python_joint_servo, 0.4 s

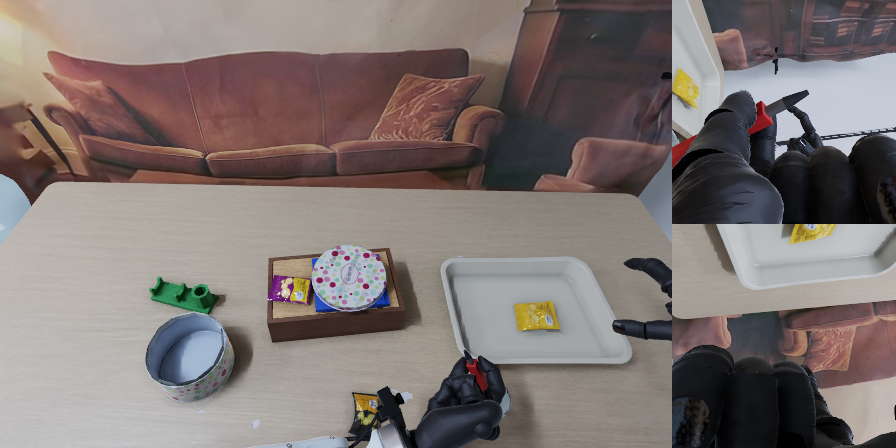R joints -147 -40 127 -112 -24 -5 -5, 375 -449 189, 46 63 -63, -85 52 -11, 90, tips -34 -95 196, -26 -209 203, -6 -136 119, 4 -134 105, 26 -135 103. L joints 64 -77 0 -80 161 32 -13, 325 -215 140, 82 -40 -40, -14 -82 55, 10, tips 22 142 186, 22 163 182, -1 143 106, 14 142 90, 39 133 86. Camera 89 -14 686, 69 0 -73, -1 -100 -1
right.servo_j([-2.558, -0.692, 2.218, -1.947, -0.425, -0.080, -0.085])
right.gripper.move(0.090)
right.move_thumb(-0.034, -0.095, 0.196)
right.move_index(-0.026, -0.209, 0.203)
right.move_middle(-0.006, -0.136, 0.119)
right.move_ring(0.004, -0.134, 0.105)
right.move_little(0.026, -0.135, 0.103)
left.servo_j([1.109, -1.345, -0.007, -1.388, 2.814, 0.560, -0.221])
left.gripper.move(0.010)
left.move_thumb(0.022, 0.142, 0.186)
left.move_index(0.022, 0.163, 0.182)
left.move_middle(-0.001, 0.143, 0.106)
left.move_ring(0.014, 0.142, 0.090)
left.move_little(0.039, 0.133, 0.086)

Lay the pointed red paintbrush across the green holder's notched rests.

left.servo_j([1.057, -1.303, 0.018, -1.484, 2.781, 0.519, -0.254])
left.gripper.move(0.000)
